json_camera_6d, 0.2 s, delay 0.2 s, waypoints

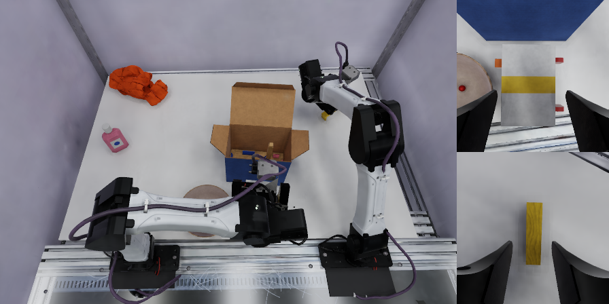R 377 -178 986, 74 -11 66, 50 74 -44, 45. L 82 128 731, 12 -37 92, 99 6 -10, 83. Camera 855, -2 -50 -86
{"right": {"position": [0.377, -0.178, 0.986], "rotation": [0.439, -0.663, -0.606, 0.505, 0.740, -0.444], "gripper": 0.045}, "left": {"position": [0.082, 0.128, 0.731], "rotation": [0.014, -0.929, -0.369, 0.993, 0.056, -0.104], "gripper": 0.083}}

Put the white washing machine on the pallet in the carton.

{"right": {"position": [0.378, -0.178, 0.986], "rotation": [0.437, -0.666, -0.604, 0.505, 0.737, -0.448], "gripper": 0.045}, "left": {"position": [0.079, 0.139, 0.749], "rotation": [0.040, -0.926, -0.374, 0.994, 0.074, -0.075], "gripper": 0.084}}
